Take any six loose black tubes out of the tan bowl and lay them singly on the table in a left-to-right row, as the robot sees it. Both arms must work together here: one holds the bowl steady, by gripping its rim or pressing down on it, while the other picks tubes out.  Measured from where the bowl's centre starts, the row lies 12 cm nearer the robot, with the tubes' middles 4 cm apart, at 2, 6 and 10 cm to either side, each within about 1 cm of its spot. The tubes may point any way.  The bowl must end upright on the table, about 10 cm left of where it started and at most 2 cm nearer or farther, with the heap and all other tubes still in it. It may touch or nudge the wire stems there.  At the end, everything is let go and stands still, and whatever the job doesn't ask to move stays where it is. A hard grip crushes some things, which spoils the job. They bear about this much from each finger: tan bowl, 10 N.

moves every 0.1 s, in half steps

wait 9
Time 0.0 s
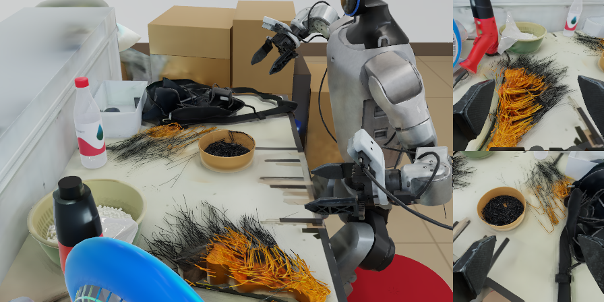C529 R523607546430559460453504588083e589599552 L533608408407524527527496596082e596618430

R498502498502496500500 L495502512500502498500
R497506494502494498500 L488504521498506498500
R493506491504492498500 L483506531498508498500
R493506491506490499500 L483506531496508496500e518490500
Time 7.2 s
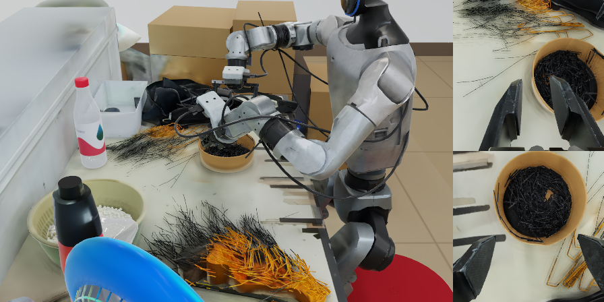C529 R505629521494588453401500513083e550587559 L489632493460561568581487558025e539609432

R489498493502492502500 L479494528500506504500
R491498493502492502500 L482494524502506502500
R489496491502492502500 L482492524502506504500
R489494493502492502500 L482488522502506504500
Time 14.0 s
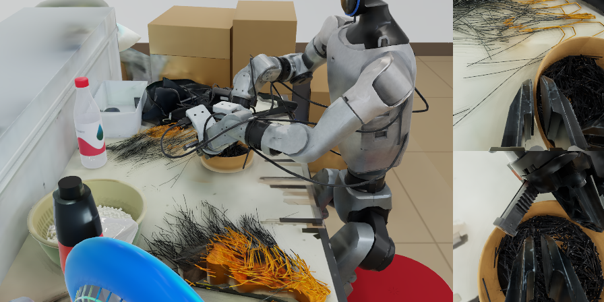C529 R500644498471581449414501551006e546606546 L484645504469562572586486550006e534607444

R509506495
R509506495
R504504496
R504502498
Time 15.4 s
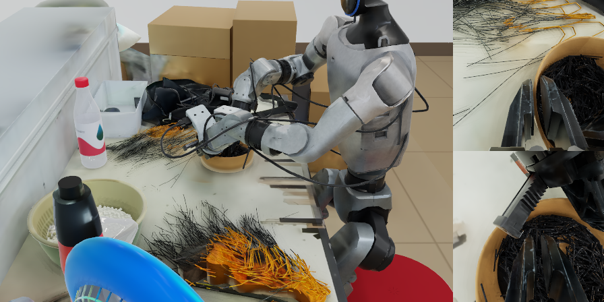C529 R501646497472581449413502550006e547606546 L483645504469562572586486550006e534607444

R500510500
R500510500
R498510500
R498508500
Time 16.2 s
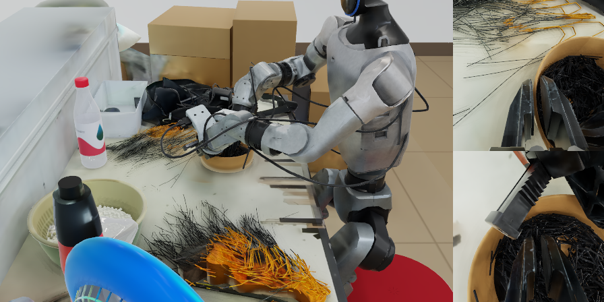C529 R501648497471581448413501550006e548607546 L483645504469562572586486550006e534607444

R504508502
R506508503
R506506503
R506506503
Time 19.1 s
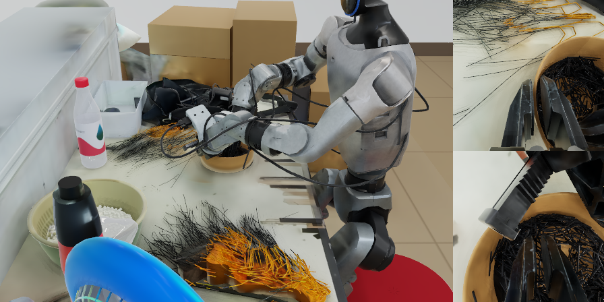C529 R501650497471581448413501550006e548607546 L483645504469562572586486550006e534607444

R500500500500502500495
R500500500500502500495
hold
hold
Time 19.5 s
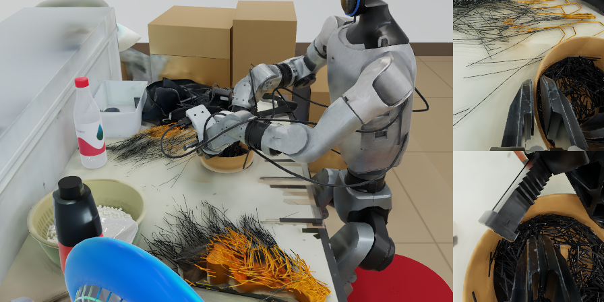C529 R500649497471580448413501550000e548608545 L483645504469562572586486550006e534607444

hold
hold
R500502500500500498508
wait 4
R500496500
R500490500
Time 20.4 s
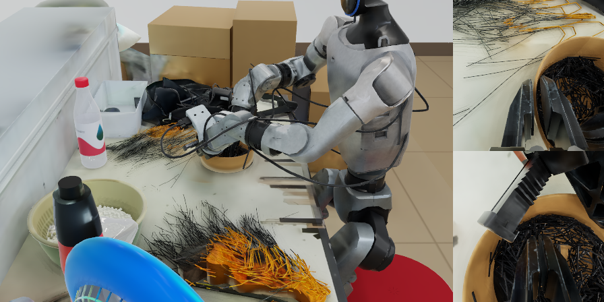C529 R500650497471581448413501550001e548607545 L483645504469562572586486550006e534607444

R500480500
R498468500
R494460499
R493452491497498508500
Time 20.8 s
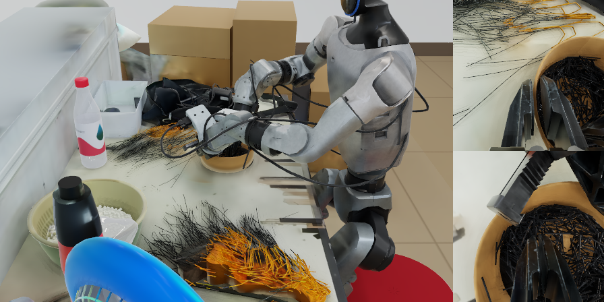C529 R503648499474584452414504551001e547607546 L484645504469562572586486550006e534607444

R491446485495498510500
R494450483495498510500
R489462487495498510500
R485472489495498510500
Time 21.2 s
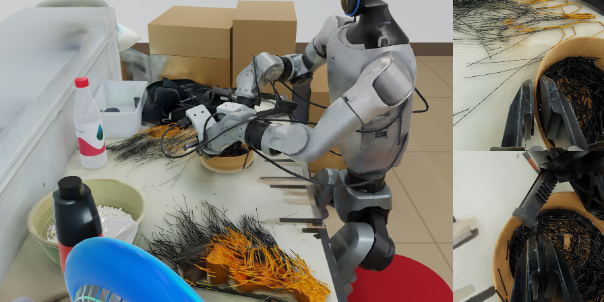C529 R504644498475584451414504551001e546606546 L484645504469562572586486550006e534607444

R483476488495498512500
R483478488495498512500
R483478488495498512500
R485478489495498510500
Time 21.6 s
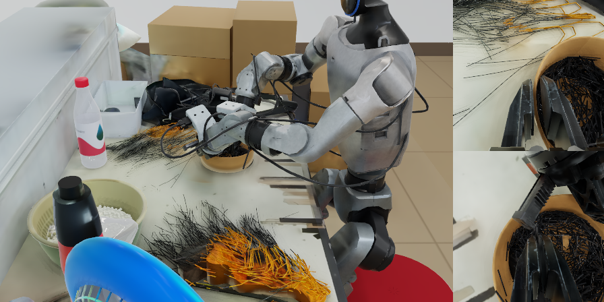C529 R503643497474583451414503551001e546606546 L484645504469562572586486550006e534607444

R487482491495498508500
R491488493497498506500
R496494498
hold
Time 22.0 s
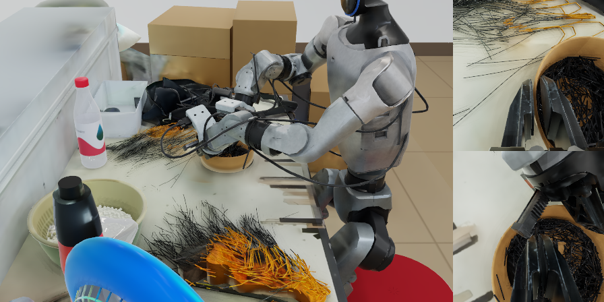C529 R502641496472581449414501550001e546606546 L484645504469562572586486550006e534607444

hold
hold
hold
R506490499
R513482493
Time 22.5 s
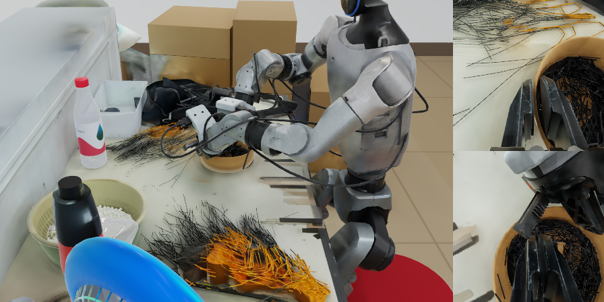C529 R502640496471581449414501550001e546606546 L484645504469562572586486550006e534607444

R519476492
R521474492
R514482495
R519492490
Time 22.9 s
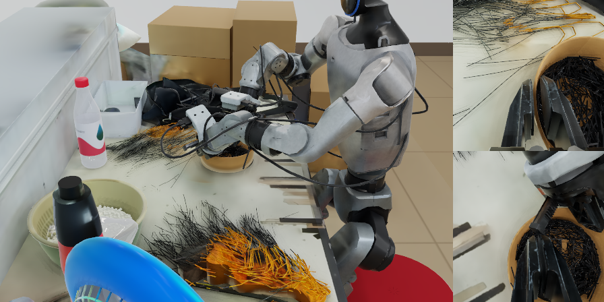C529 R505637495471582450414501551000e545606545 L484645504469562572586486550006e534607444

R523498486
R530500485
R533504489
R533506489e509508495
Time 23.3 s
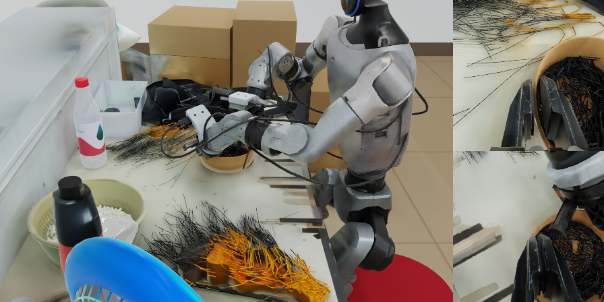C529 R509636493470581449414500551000e547609543 L484645504469562572586486550006e534607444

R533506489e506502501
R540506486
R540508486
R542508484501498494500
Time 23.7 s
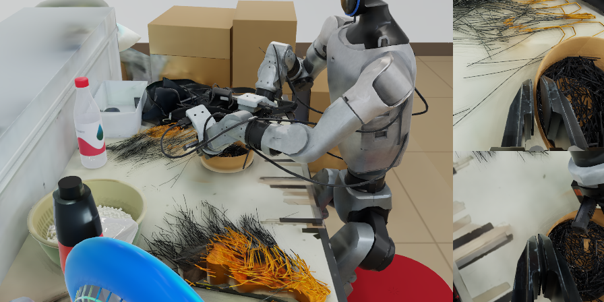C529 R514636491469581450414499551000e547609543 L484645504469562572586486550006e534607444

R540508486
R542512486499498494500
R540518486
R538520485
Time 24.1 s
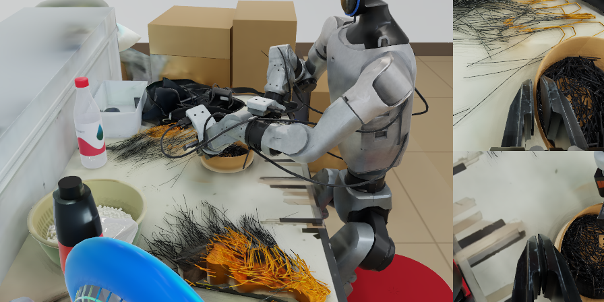C529 R519637489470581450414500552000e549610543 L484645504469562572586486550006e534607444

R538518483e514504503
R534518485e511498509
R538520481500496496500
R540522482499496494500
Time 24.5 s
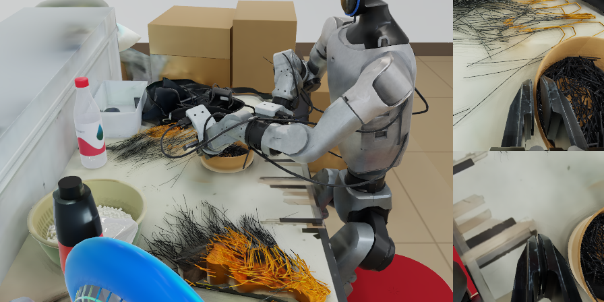C529 R523639487469581450414499551000e551610544 L484645504469562572586486550006e534607444

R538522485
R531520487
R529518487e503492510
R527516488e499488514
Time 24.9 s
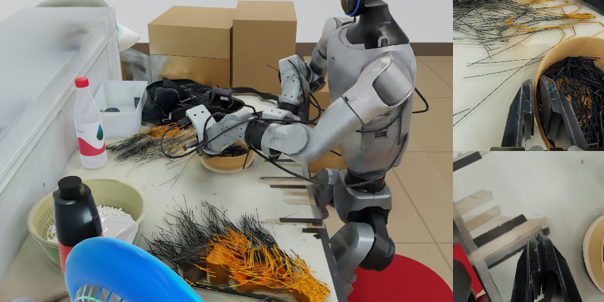C529 R527642485469581450414499551000e554611544 L483645504469562572586486550006e534607444

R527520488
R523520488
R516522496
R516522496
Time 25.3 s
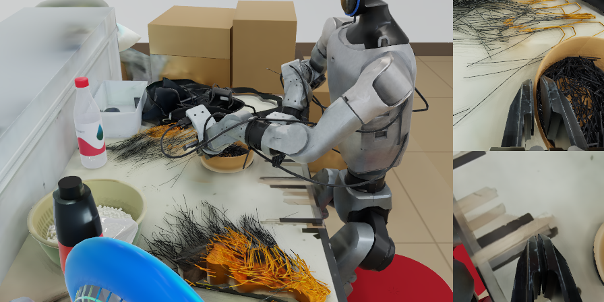C529 R529645484470581449414500551000e554610546 L483645504469562572586486550006e534607444

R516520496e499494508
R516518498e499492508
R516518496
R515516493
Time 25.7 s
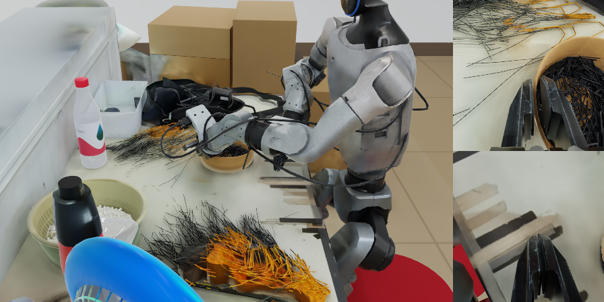C529 R530647483470581449414500551000e554609547 L483645504469562572586486550006e534607444

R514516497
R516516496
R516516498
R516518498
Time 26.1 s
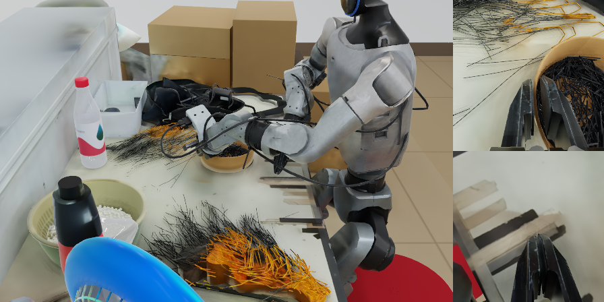C529 R530649483470581450414500551000e554609547 L483645504469562572586486550006e534607444

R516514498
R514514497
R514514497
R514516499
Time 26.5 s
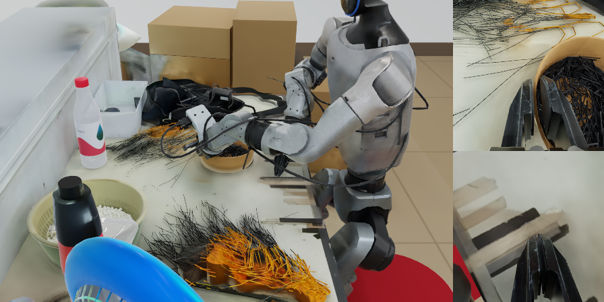C529 R531650483470581450414500551000e555609547 L483645504469562572586486550006e534607444

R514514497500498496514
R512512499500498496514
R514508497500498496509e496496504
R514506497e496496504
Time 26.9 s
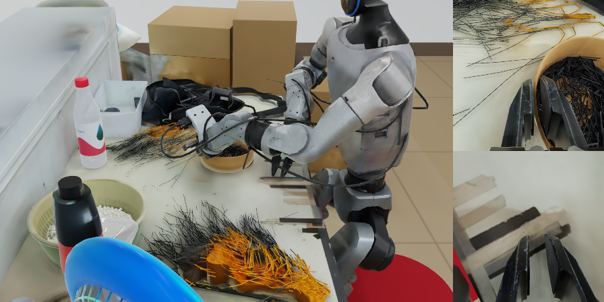C529 R530651483470581450414499551014e554609547 L483645504469562572586486550006e534607444

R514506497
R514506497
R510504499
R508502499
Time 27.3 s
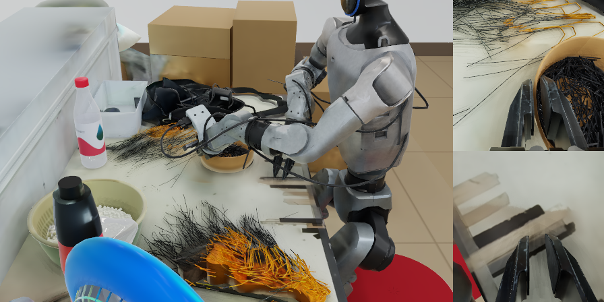C529 R532652483471581449414500550014e554609547 L483645504469562572586486550006e534607444

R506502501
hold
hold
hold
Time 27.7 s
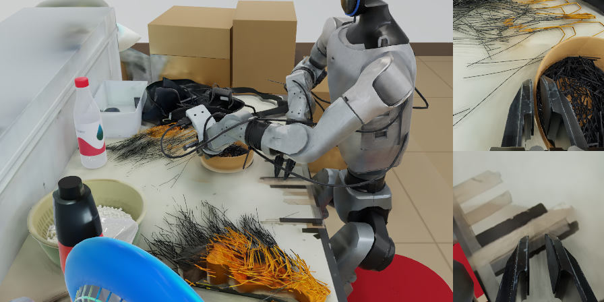C529 R532652483472581449413501550014e554609547 L483645504469562572586486550006e534607444

hold
R498488500500498500500
R498476502502496500500
R496466502502494500500
R496464504504494500500
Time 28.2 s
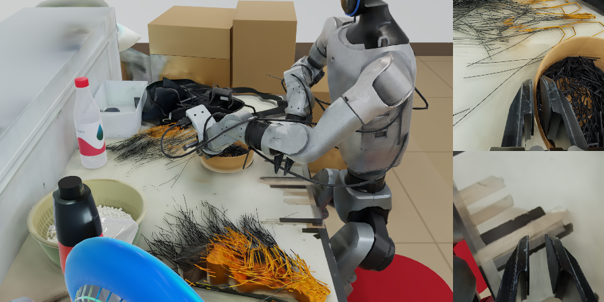C529 R532648483473582449412501548014e552608547 L483645504469562572586486550006e534607444

R498476502
R493480507504488500500
R487480511506480501500
R483476514508476501500
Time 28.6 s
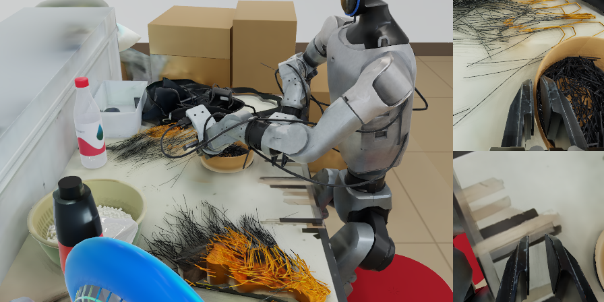C529 R531645484475583450409499543014e548606547 L483645504469562572586486550006e534607444

R485478515510474497493
R482482518510474497493e457450510
R480484518510476497500e461448512
R480486518508478497500
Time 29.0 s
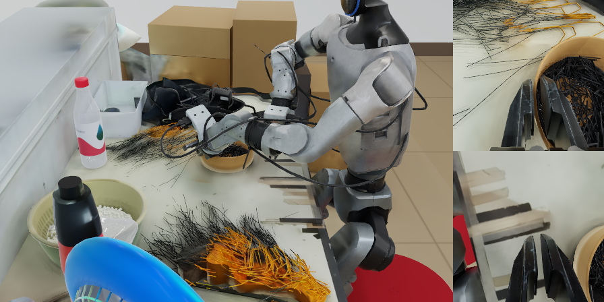C529 R528641488485586452404498526005e541598549 L483645504469562572586486550006e534607444

R479486514508476499500
R474486518508478501500
R470486517510478501500
R468486519510476501500
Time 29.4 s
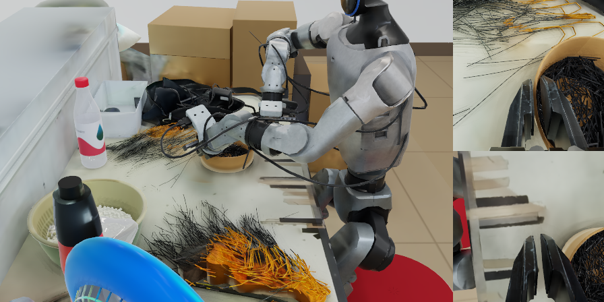C529 R525638491495589455400499509005e536589550 L483645504469562572586486550006e534607444

R468486519508478501500
R468490521508478503500
R466492521508476503500
R464494521510476503500
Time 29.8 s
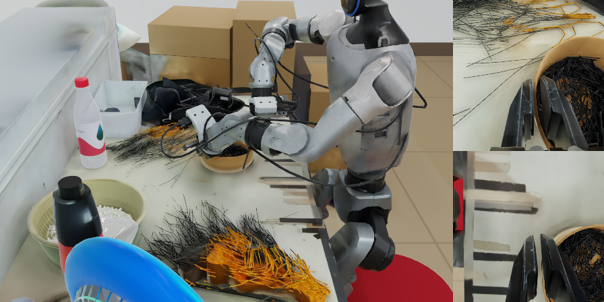C529 R522637494502591459400500495005e535583551 L483645504469562572586486550006e534607444

R462496521510476503500
R462498523510476503500
R460496522510478505500
R460496522510476505500
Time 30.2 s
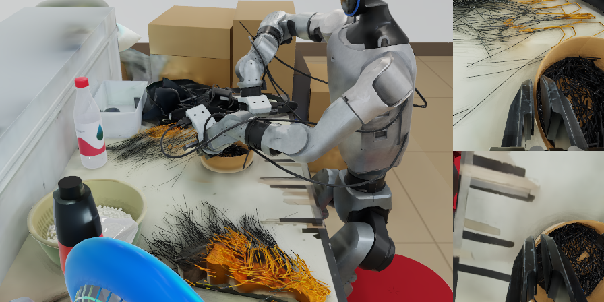C529 R518637497509593465402502479005e533580550 L483645504469562572586486550006e534607444

R460496522510476505500
R460496522510478505500
R462498521505486507500
R464498517501494506500
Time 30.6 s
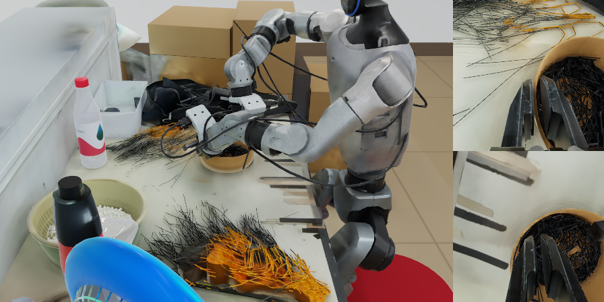C529 R514638501514595472406504465005e532578549 L483645504469562572586486550006e534607444

R464498515499500506500
R466498515499502506500
R469498513499502506500
R471498511499502506500
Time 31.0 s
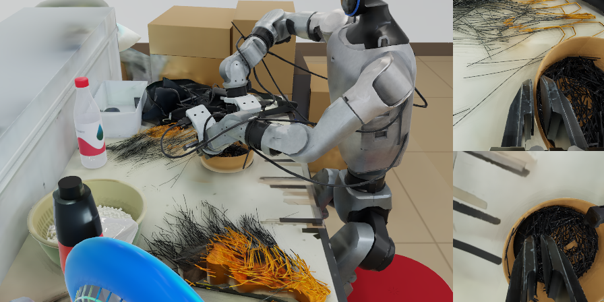C529 R512639503514595471407503464005e532579549 L483645504469562572586486550006e534607444

R473496512499502506500
R477498508499502506500
R480500504
R480502504501504506500
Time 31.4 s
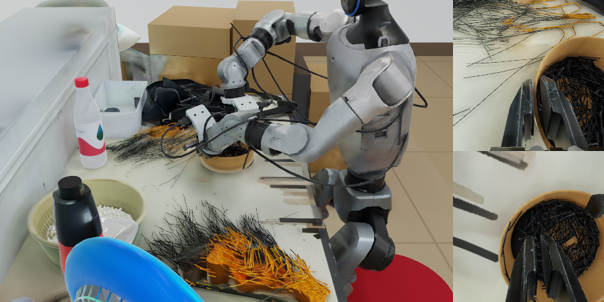C529 R510641505514595472407504464005e532579549 L483645504469562572586486550006e534607444

R480502502499504506500
R480502502499504506500
R480502500499502506500
R480502498499502506500
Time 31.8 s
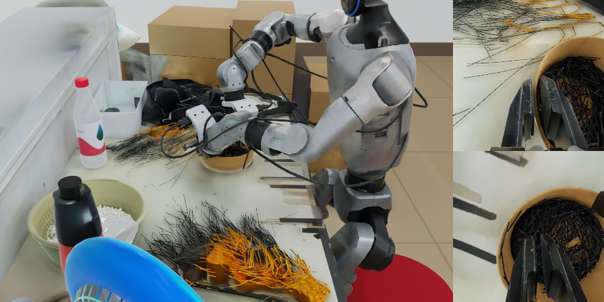C529 R510643505515595472407504464005e532580549 L483645504469562572586486550006e534607444

R482502500499502506500
R482498500499504506500
R482498500499502506500
R482500500499502506500
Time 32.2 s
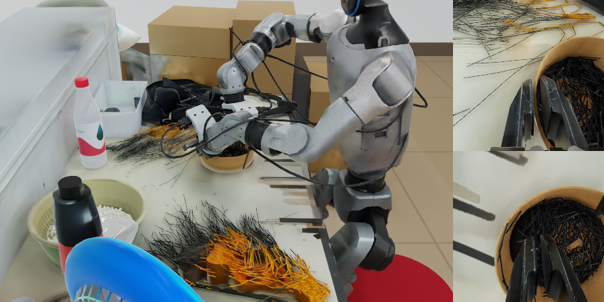C529 R510644505515595472407504464005e532581549 L483645504469562572586486550006e534607444

R482502500499502506500
R482502500499504506500
R482500500499504506500
R482496500499502506500
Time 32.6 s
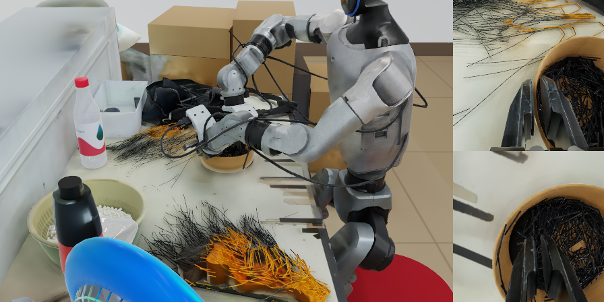C529 R510646505515595472407504465005e532582548 L483645504469562572586486550006e534607444

R480492500499502506500
R482492500499502506500
R482492500499502506500
R482492498499502506500
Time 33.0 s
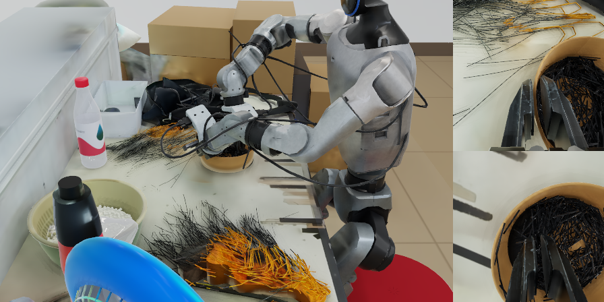C529 R510646505514595472407504465005e532582548 L483645504469562572586486550006e534607444

R484492499499502506500
R488492497
R492494499
R496498500
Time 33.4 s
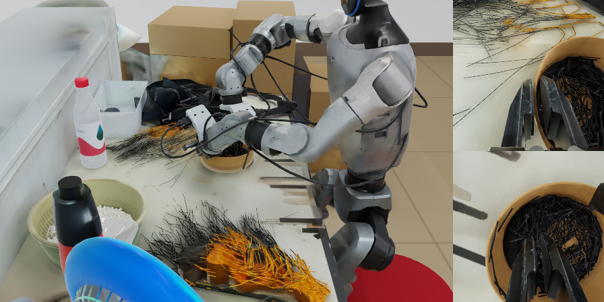C529 R508645505513595471406502465005e531582548 L483645504469562572586486550006e534607444

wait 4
R500504500
R500510498
R500510496
R504514498
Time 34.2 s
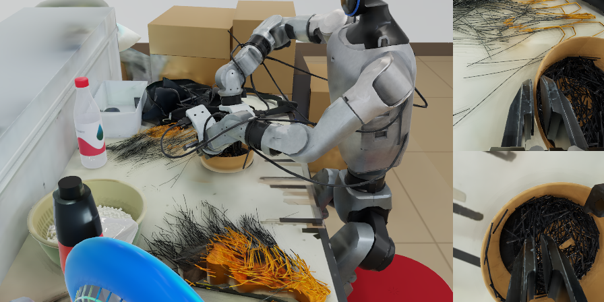C529 R507645504511595471406501465005e531582548 L483645504469562572586486550006e534607444

R506516501
R506516503
R506516501
R504516500
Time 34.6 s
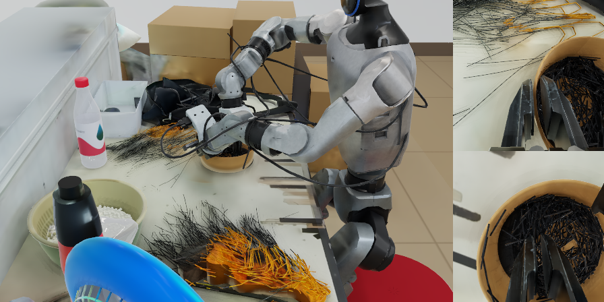C529 R507647504511595471406501466005e531583547 L483645504469562572586486550006e534607444

R506516501
R506512503
R506510503
R506512501
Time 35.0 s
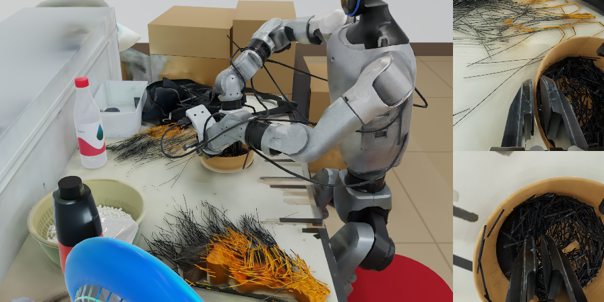C529 R507649504511595471406500466005e531584547 L483645504469562572586486550006e534607444

R506514501
R506514501
R508514501
R510514503
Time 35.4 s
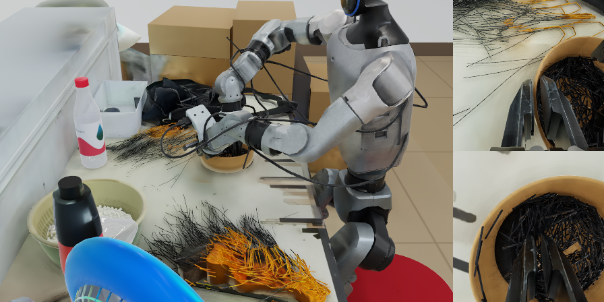C529 R507649504511595471406500465005e531585547 L483645504469562572586486550006e534607444

R510516503
R510514503
R510514503
R510514503
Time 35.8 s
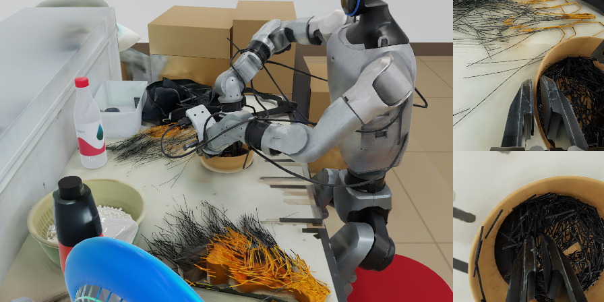C529 R507650504511595471406500465005e531585547 L483645504469562572586486550006e534607444

R510514503
R510514503
R510514503
R512514503
R512512503
R510512503
R510514503
R510514503
R510514503
R512514503
R510506503
R506500501
R508500501502502496496
R508502503
R506504503
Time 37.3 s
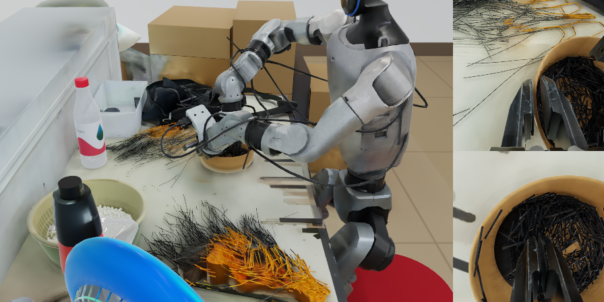C529 R507649504510595472406500466001e531584547 L483645504469562572586486550006e534607444

R506504501
R506504501
R506498501500500498508
R504492500
R504486500
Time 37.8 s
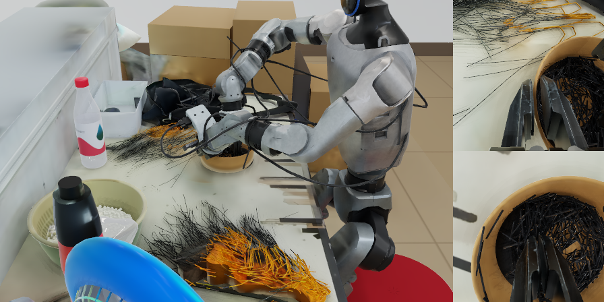C529 R507649505511595472406500466001e531584547 L483645504469562572586486550006e534607444

R502482500
R506474501
R510470501
R510472501
